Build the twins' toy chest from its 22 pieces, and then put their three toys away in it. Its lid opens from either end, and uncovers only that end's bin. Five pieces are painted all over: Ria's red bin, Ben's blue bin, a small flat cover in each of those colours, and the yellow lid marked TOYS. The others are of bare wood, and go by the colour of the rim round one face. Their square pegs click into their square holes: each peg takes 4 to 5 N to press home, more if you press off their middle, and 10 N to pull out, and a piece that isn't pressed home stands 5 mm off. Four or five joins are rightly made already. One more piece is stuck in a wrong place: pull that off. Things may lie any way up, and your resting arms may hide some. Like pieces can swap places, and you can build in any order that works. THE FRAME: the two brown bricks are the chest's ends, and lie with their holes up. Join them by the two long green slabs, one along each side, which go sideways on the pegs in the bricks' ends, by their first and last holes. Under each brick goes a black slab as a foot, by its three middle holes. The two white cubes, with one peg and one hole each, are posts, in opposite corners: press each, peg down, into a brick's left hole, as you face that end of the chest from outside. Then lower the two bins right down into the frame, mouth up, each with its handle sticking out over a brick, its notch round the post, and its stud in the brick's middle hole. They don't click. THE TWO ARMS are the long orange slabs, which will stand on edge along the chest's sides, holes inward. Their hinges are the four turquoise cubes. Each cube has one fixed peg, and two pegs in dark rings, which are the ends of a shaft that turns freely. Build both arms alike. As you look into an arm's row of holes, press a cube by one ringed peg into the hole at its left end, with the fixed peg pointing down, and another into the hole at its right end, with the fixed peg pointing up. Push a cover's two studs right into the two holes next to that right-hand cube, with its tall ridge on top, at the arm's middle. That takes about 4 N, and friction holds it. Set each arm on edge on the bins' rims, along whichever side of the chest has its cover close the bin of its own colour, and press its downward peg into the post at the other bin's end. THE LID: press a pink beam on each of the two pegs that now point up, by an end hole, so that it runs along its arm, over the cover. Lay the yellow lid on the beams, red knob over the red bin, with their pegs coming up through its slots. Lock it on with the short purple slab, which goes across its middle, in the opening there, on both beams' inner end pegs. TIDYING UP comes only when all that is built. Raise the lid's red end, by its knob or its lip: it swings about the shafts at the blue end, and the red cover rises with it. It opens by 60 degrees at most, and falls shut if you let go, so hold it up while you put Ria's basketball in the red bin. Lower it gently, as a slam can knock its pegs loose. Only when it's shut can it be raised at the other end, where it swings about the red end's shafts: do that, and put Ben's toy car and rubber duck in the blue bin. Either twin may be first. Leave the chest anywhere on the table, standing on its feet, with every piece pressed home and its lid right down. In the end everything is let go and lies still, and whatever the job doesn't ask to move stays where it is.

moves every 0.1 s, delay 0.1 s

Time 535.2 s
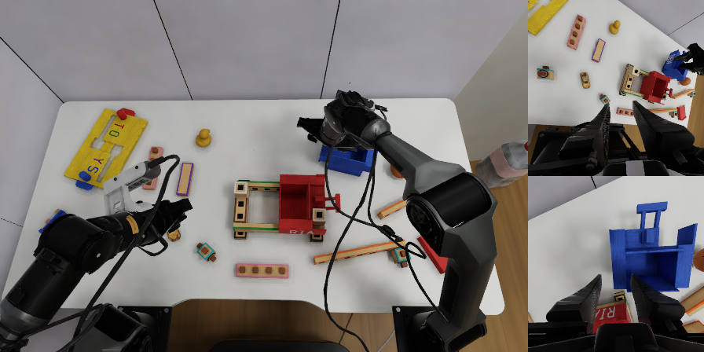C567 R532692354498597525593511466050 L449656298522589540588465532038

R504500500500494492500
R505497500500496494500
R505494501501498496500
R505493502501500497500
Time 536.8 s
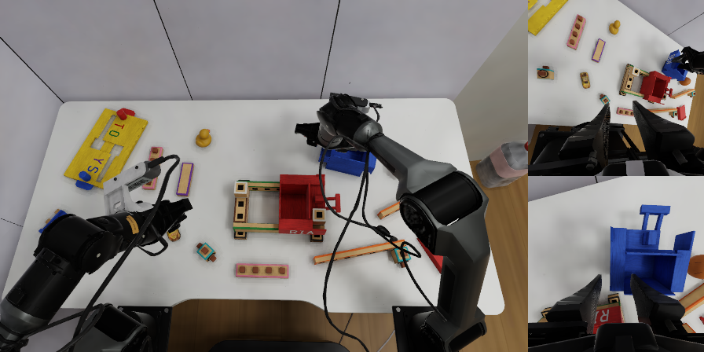C567 R533694353504597524596503473050 L449656298522589540588465532038

R500495501
R500495501
R500495501
R500495501
R500496501
R500496501
R500496501
R500496501
R500496501
R500497501
hold
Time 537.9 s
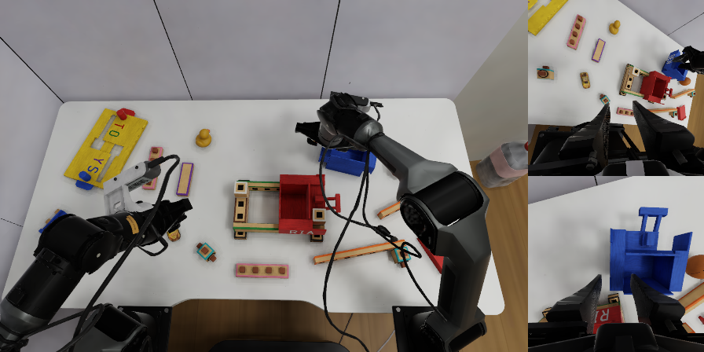C567 R533693354504597525596503473050 L449656298522589540588465532038

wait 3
R502508501
R503516503
R503522504
R504528505
R504528504
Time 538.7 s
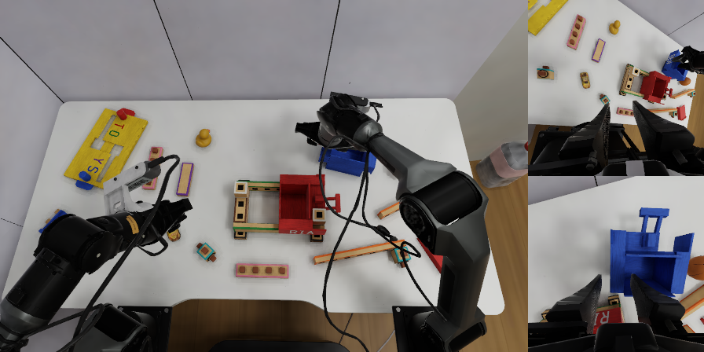C567 R533695354504597525596503473050 L449656298522589540588465532038

R503525504
R502519503
R502515502
R502512501
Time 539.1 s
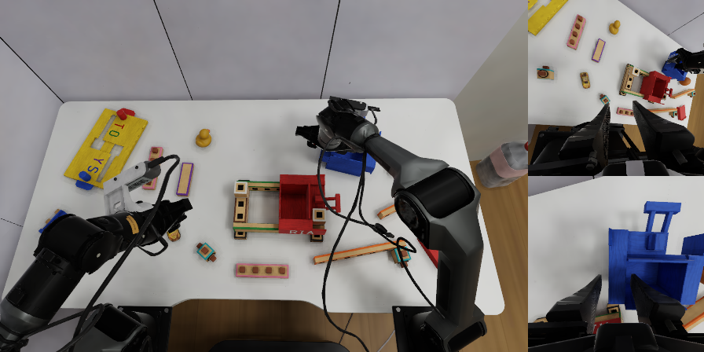C567 R533700355505597525596503473050 L449656298522589540588465532038

R502510500
R502509500500501500460
R502509499500501500460
R502509499499501500465
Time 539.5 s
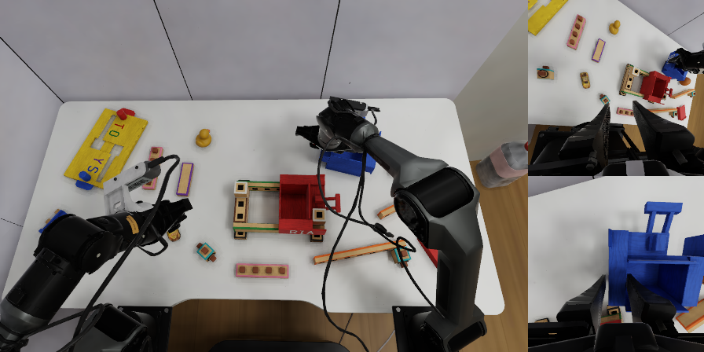C567 R534701356505597525596503472031 L449656298522589540588465532038

R502509499499500500475
R502509499499500500475
R501509499499500500475
R499494499500498500490 L503502501500505500500
R497479498500497500490 L506504503500510501500
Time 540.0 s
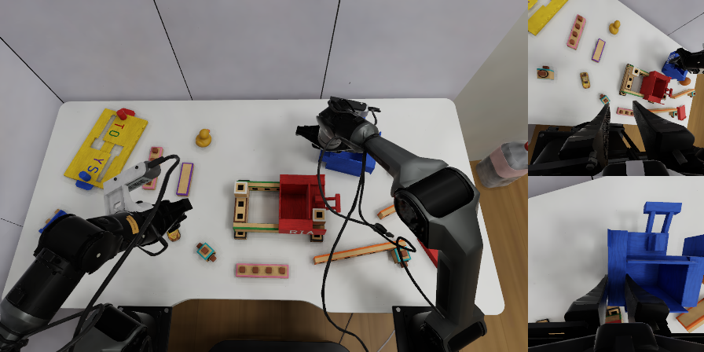C567 R534701356505597526596503472026 L449656298522589539588465531038

R498481498 L506504503500509501500
R488472498502491501490 L507506504499512500500
R477467498503484502490 L508508505499515500500
R477472498503485502490 L508508505499514500500
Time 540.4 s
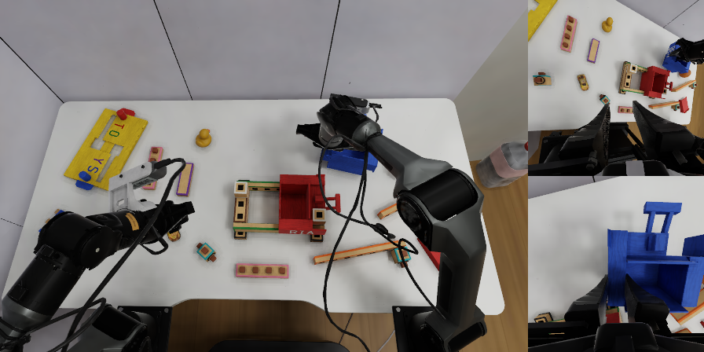C567 R533696355505597525597502476026 L451657299525589537592465520038

R473471496504482503490 L509509505500515500500
R471470494504480503490 L508511506500517499500
R468468491505477502490 L508514507501519498500
R465467489505475502490 L508515507502520498500
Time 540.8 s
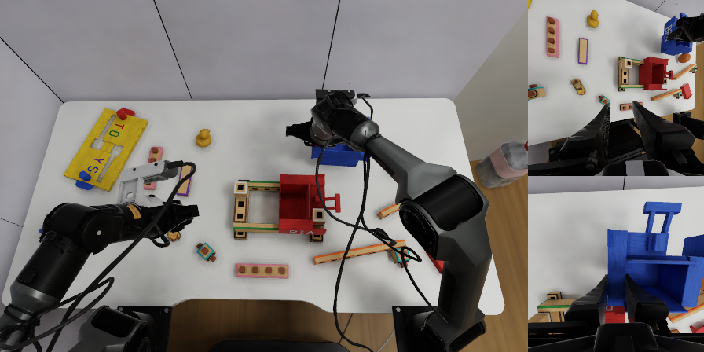C567 R526688353498596527600504495026 L453659300532589532594466504038

R465468487505475502490 L507515508503519497500
R466470486505475502490 L506516509504518496500
R468472484505475502490 L504516509505517495500
R469474483505474501490 L503517509505517495500
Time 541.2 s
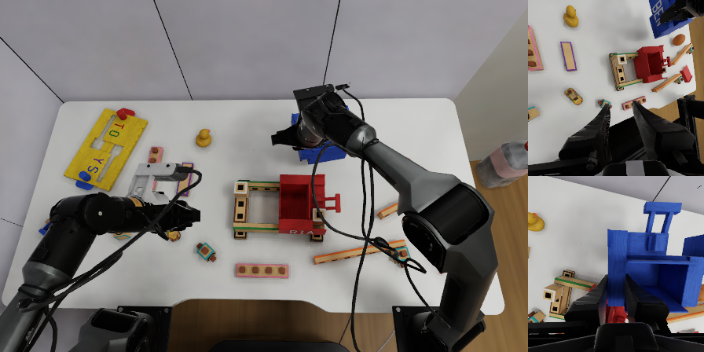C567 R516680348489595528597505522026 L455665302540588526591463483038

R470476482505474501490 L501518509505515495500
R470478480504474501490 L501519509506514494500
R471480479504475501490 L499520508506512494500
R472482477503475501490 L498520508507511493500
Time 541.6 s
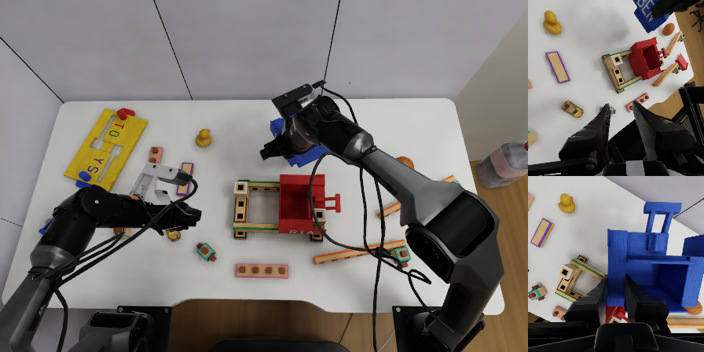C567 R508675342482595526588504548026 L456670305549584523585460465038

R474484476503475501490 L496521508507509493500
R475487475503475501490 L495522508508508493500
R477490473503475500490 L493524508508506494500
R478493471502475500490 L492525507507505494500
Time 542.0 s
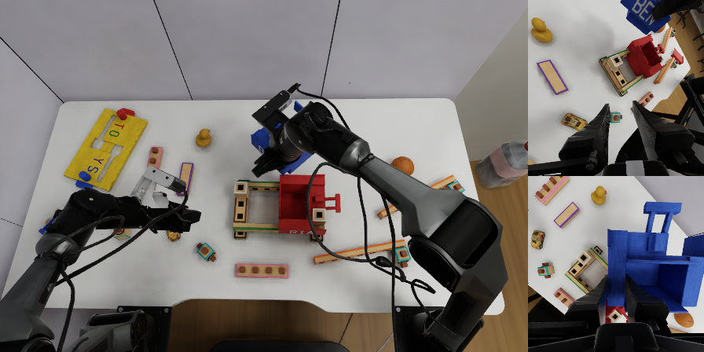C567 R501672334476594522572502569026 L454677307557578524577458453038

R480496469501474499490 L495517505505503496500
R482498468501474499490 L498508502502502497500
R483500467500475499490 L500502501
R485502467500475499490
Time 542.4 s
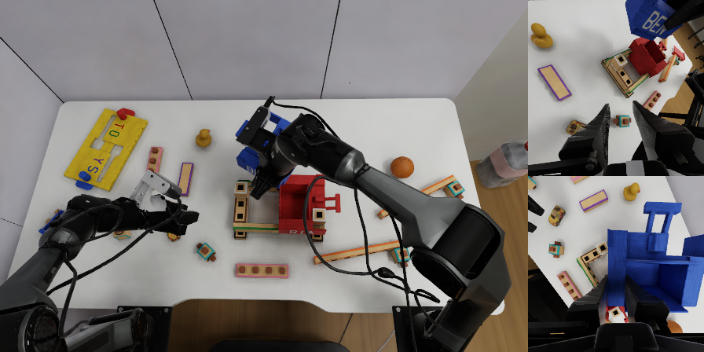C567 R497672325474595515550500586026 L452682309561575526574459447038

R487503466500475499490
R489504468500477500490
R491502476500483501490
R492501480499486501490
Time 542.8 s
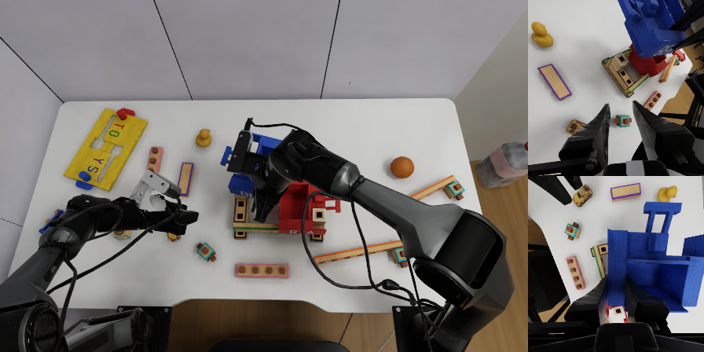C567 R494674315474596507527501596026 L452682309561575526574459447038

R493501483499488501490 L502500498
R494501483500489501490 L501500498
R495501485500490501490 L501500498
R496499490500494502490 L501501498
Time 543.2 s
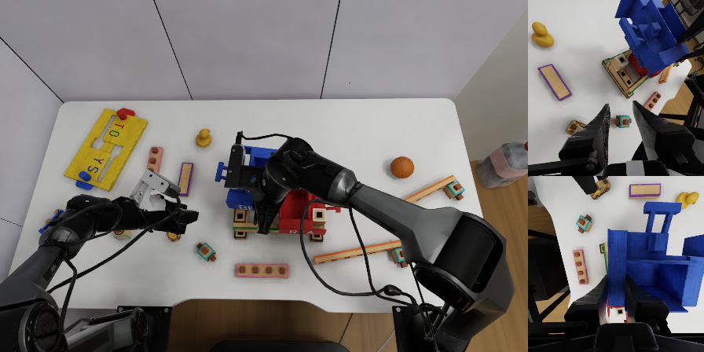C567 R493676310476597502514502599026 L452682309561575527574458448038

R496499493500495503490 L501501498
R496500493500496503490 L501501498
R495502493500496502490 L501500498
R494502494500496503490 L501500498
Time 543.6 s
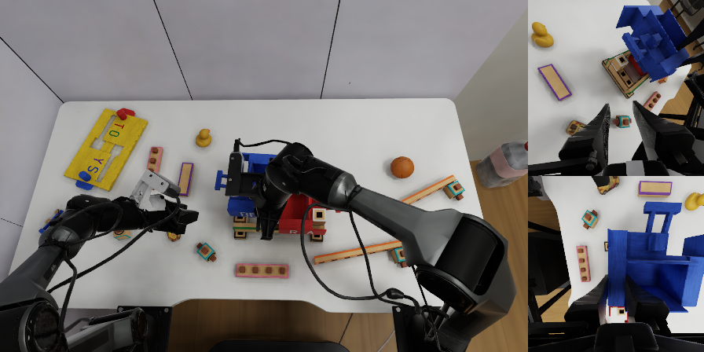C567 R494677307477597500509503600026 L452682309561574527574458447038

R493502494500496503490 L501500498
R494501496501497503490 L501500498
R493499498501498504490 L501500498
R493499499501498504490
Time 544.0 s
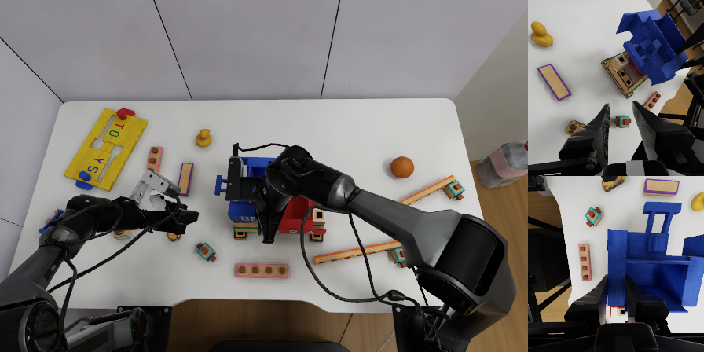C567 R494678306478597499506503600026 L452682309561574526574458447038

R493499499501499503490
R493499499500499503490
R493499499500500503490
R493499499500499504490
R493499499500499503490
R493499499501499503490
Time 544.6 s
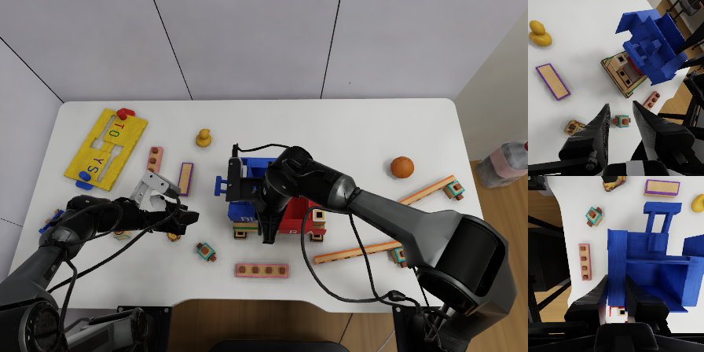C567 R494678306477597498505503600026 L452682309562574526574457447038

R493499500500500503490
R493499500500500503490
R494499500500500503490
R494499500501500503490
R494499500500500503490
R494499500500500503490
R494499500501500503490
R494499500500500503490
R494499500500500503490
R494499500501500503490
R494499500500500503490
R494499500500500503490
R494499500500500503490
R494499500500500503490
R494499500501500503490
R494499500501500503490
R494500499501500505490
R495502497502499506490
R495501498502499506490
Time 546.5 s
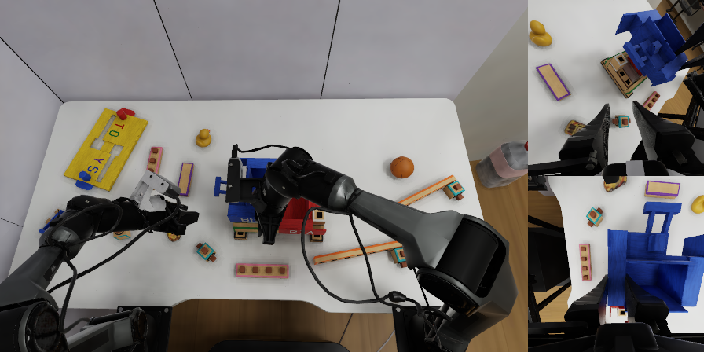C567 R494678305477597499505502600026 L452682309562574526574457447038

R494501498501500505490
R494502499500500504490
R494502499500500503490
R494504499500500503490
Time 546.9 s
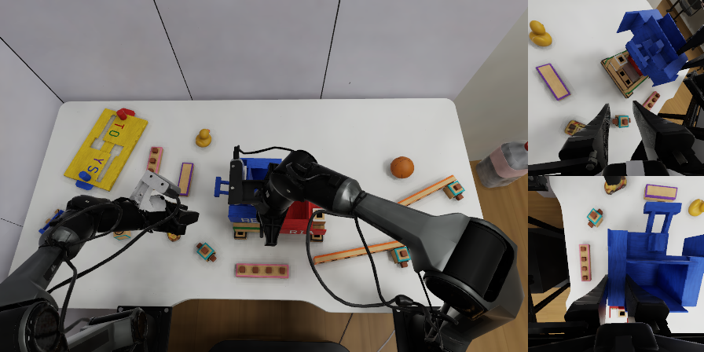C567 R494678305475597500504501600026 L452682309562574526574457447038

R494505499499500503490
R495506500499500503490
R497508501500501503490
R497509501500501503490
R497509501
R497509500
R496509500
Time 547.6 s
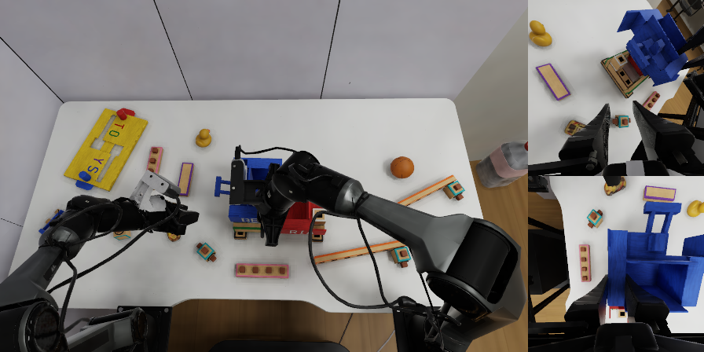C567 R495678305473596501504500600026 L452682309562574526574457447038

R496509500
R496509501
R496509501
R496509501
R496509501
R496509500
R497509500
R497509500
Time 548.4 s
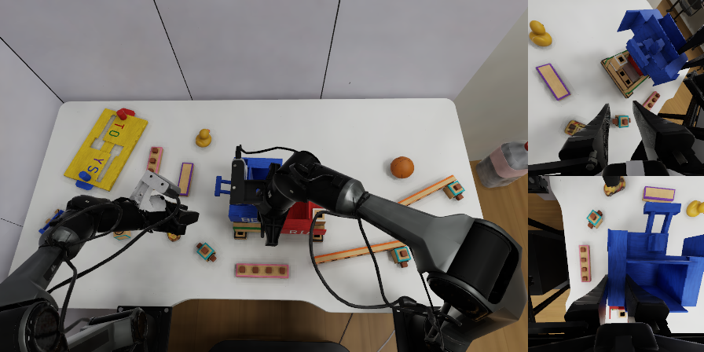C567 R495678305473596501505501600026 L452682309562574526574457447038

R499503500
R500496500500500499490
R500495500
R500494500
R496493499500499501490
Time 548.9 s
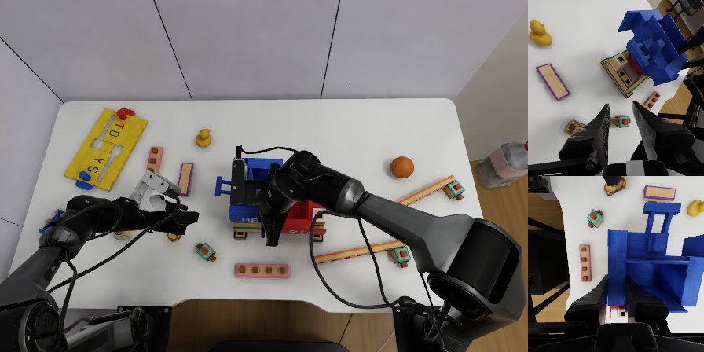C567 R495678305474596500504501600026 L452682309562574526574457447038

R493493498500499502490
R489492498500499502490
R491493499
R493494499
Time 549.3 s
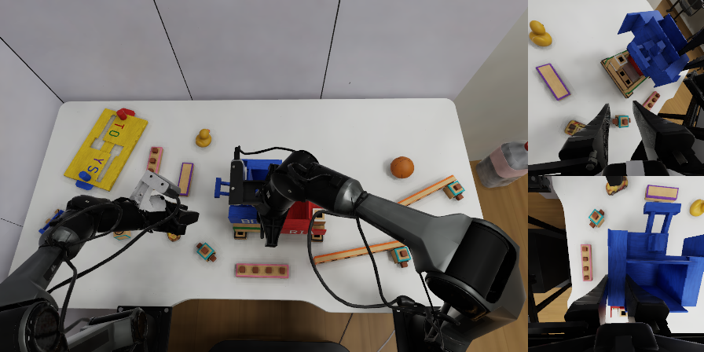C567 R494677304474597499504502600026 L452682309562574526574457447038

R495496500
R495496500
R495495500
R495495501
R495495501
R496495501
R496494501
R495494501
R495494501
R496494501
R496494501
R495494501
R495494501
R496494501
R496494501
R495494501
R495494501
R496494501
R496494501
R495494501
R495494501
R496494501
R496494501
R495494501
R496494501
R496494501
R496492503
R497489505501501503490
R497491504501501503490
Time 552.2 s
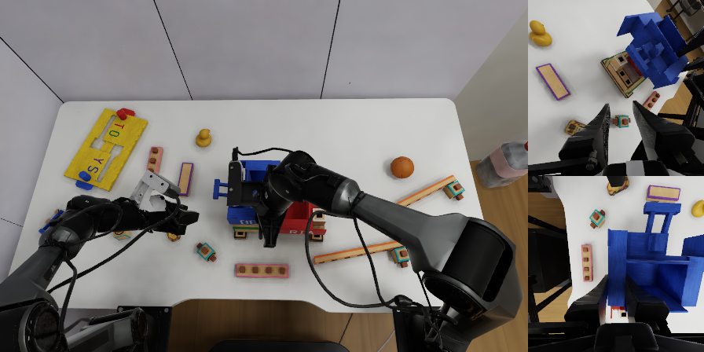C567 R494678304475597499503502600026 L452682309562574526574457447038

R497493504
R497493503
R497493502
R497493502
R497493502
R497493502
R497493502
R497493502
R497494502
R497494502
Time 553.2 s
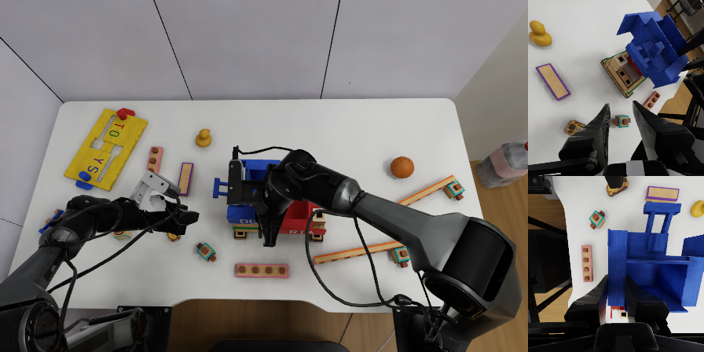C567 R494677304474597498504503600026 L452682309562574526574457447038

R497495502
R497495502
R497495502
R498495502
R498495502
R498495502
R498495502
R498496502
R498496502
R498497501
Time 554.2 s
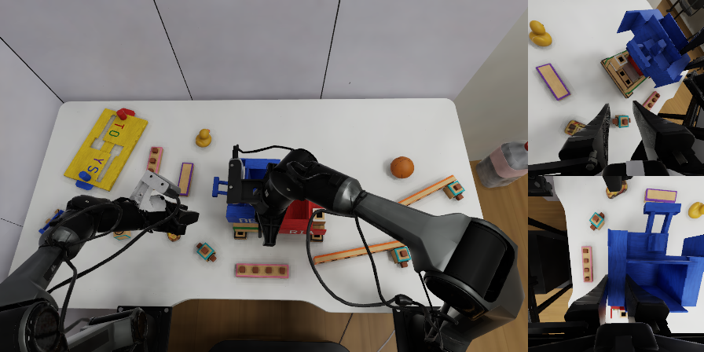C567 R493677305473596499504502600026 L452682309562574526574457447038

R498498501
R499499501
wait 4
R497497500
R496496499
R497498499
R499501499
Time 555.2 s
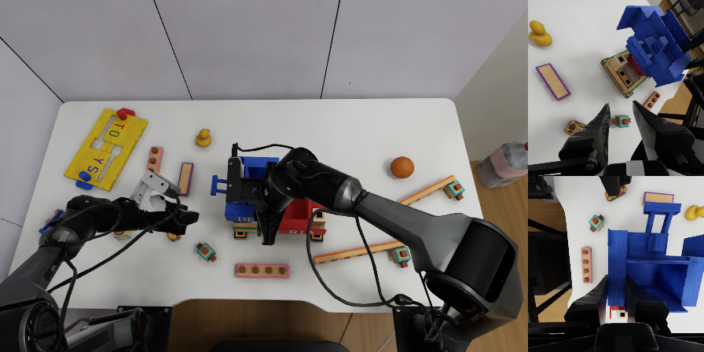C567 R493676305472596500504502600026 L452682309562574526574457447038

R499502498
R499502498
R499502498
R499502498
R499502498
R500501499
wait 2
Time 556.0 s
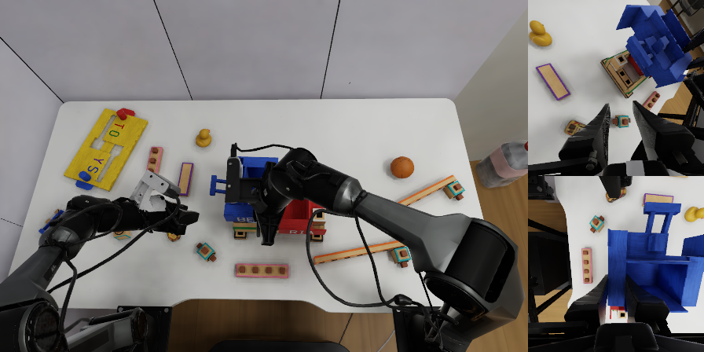C567 R492675305472596500504502600026 L452682309562574526574457447038

hold
R500502500
R500504500
R501506501
R502509502
R503509501
R503510501
R503512501
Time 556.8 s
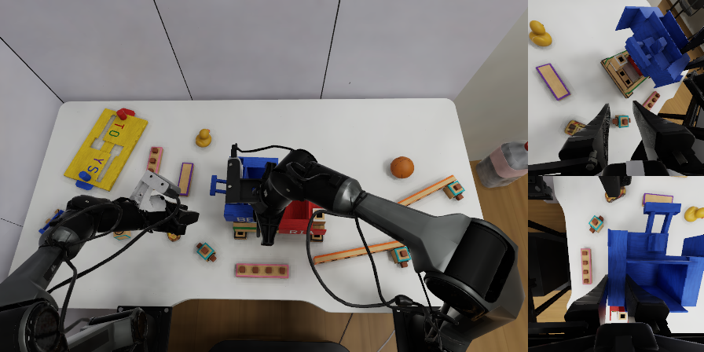C567 R492676305472596500504501600026 L452682309562574526574457447038

R502510501
R503510501
R503509500
R504509500
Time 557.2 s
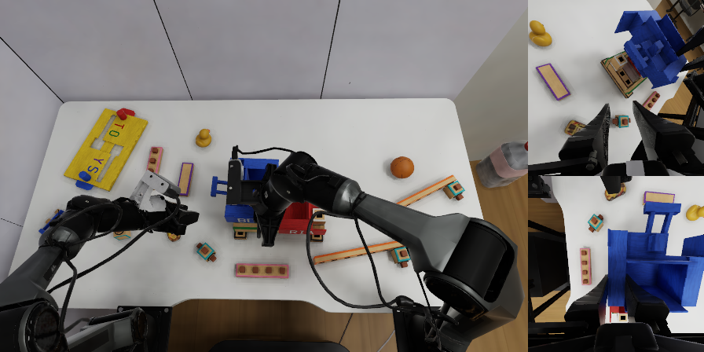C567 R492678305471596500504501600026 L452682309562574526574457447038

R504509500
R503507501
R502506501
R502505501
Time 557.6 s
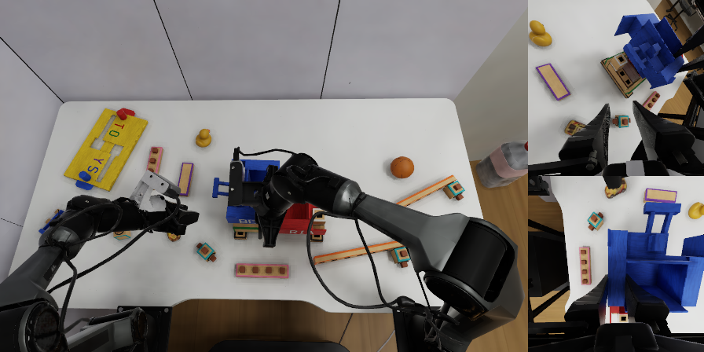C567 R493679305472596500504501600026 L452682309562574526574457447038

R502505500
R502505500
R502505500
R502505500
R502504500
R502504501
R502504500
R502504500
R501504500
R501503500
R501503500
R501503500
R501503500
R501503501
R501503500
R501502500
hold
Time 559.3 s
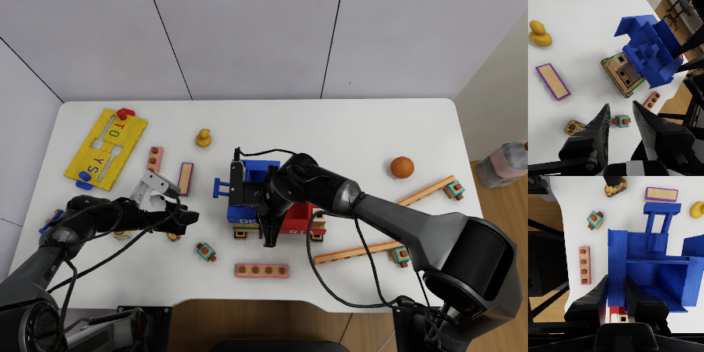C567 R493680305472596500504501600026 L452682309562574526574457447038

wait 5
R500501500
R501502500
R501502500
R501503500
R502503500
R502503500
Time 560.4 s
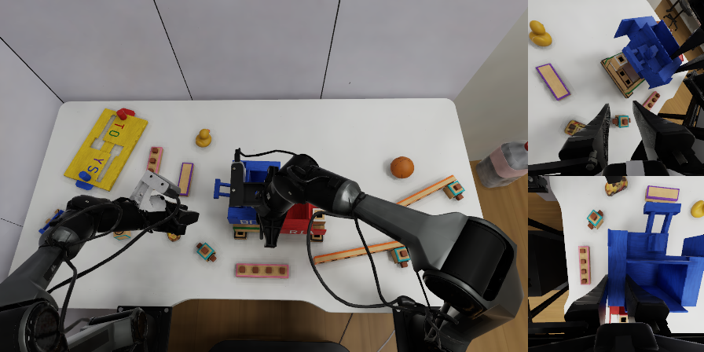C567 R494681305472596500504501600026 L452682309562574526574457447038

R502503499
R501503499
R501504500
R501504500
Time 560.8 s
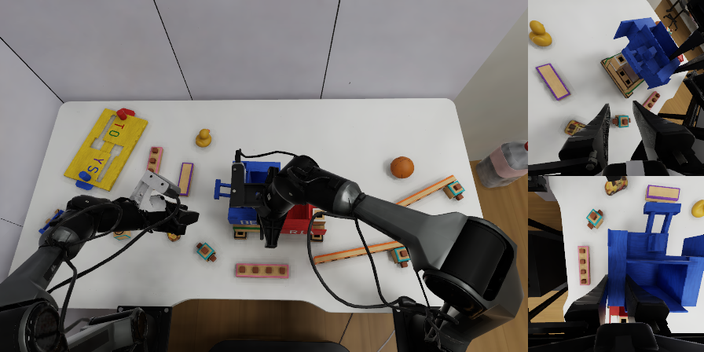C567 R494682305472596500504501600026 L452682309562574526574457447038

R500505499
R500506500
R500508500
R500509500
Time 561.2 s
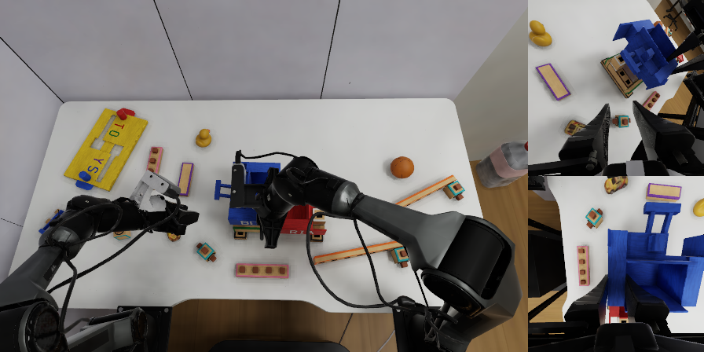C567 R494683305472596500504501600026 L452682309562574526574457447038

R500506500
R500506499
R500507500
R500507500
